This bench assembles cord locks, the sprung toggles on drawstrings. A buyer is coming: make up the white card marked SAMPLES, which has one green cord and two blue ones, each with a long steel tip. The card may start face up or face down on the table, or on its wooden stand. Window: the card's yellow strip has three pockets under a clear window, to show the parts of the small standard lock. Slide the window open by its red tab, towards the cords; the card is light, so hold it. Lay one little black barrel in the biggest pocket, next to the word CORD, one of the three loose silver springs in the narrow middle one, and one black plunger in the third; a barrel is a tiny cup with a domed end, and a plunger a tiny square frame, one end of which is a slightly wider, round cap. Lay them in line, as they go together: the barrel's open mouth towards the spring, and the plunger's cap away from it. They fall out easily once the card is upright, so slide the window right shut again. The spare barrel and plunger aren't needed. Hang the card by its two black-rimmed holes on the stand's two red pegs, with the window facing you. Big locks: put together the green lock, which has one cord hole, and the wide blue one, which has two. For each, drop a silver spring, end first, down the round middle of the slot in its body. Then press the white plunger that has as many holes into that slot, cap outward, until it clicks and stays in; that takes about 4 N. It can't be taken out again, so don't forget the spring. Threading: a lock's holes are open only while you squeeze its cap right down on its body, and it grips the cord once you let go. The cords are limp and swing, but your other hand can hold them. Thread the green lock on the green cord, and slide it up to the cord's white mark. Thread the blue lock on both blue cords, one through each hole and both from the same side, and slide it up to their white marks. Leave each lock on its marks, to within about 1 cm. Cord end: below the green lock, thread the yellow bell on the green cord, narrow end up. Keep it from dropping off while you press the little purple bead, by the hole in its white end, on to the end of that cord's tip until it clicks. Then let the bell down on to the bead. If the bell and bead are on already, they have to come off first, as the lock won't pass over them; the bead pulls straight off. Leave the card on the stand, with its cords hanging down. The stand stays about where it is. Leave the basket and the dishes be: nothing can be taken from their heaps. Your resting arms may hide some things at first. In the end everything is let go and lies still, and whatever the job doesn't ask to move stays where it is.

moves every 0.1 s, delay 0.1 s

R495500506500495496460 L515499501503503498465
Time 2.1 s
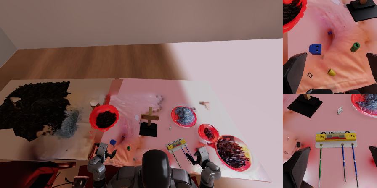C549 R591725321469560574594506535082e592721261 L460726327533561572591499459082e457724265

R489500511499490491460 L529499502505505495465
R483501518498482484460 L551500503508510492478
R478503522498478480472 L564502503510513491495
R477505524497475478484e523474521 L573505503510516491500
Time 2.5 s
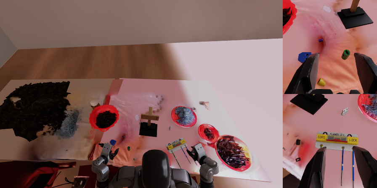C549 R586724327466566567586493551026e596717266 L472727328541553574588498453046e459724263

R477507524496475478494e522469525 L580502504512519488500
R475509522494474481500 L582499511514519486500
R478509523494475482500 L577503511512517487500
R481513521492475481500 L573511508508516490500
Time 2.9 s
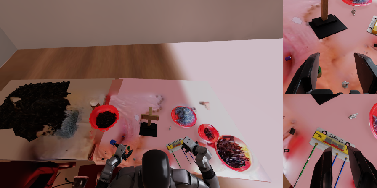C549 R579726336467578553561476575021e603707276 L499730329563540567574496433046e456716257

R484515519491475481500 L569520505503515494500
R487519517490475482500 L568529503499516498500
R490522516489475482500 L566536500496516501500e516537553
R496528513488475483500 L564539499495515504500e525533550
